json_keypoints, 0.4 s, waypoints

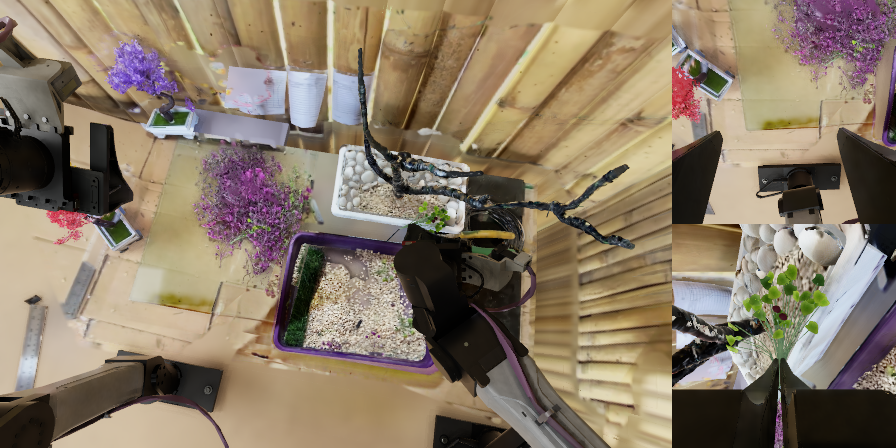R 339 -100 163, 84 -7 -54, -53 -31 -79, 1. L 271 351 320, 50 -1 -87, 0 -100 1, 87. Camera 150 1 763, 28 6 -96, 18 -98 -1
{"right": {"points": [237.7, -91.2, 227.5, 344.1, -96.5, 171.4, 333.1, -103.1, 154.9]}, "left": {"points": [211.3, 352.2, 423.9, 270.7, 297.2, 320.4, 270.9, 404.2, 319.0]}}

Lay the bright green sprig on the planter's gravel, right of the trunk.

{"right": {"points": [259.3, -88.3, 214.3, 365.3, -98.0, 158.0, 354.5, -104.2, 142.4]}}
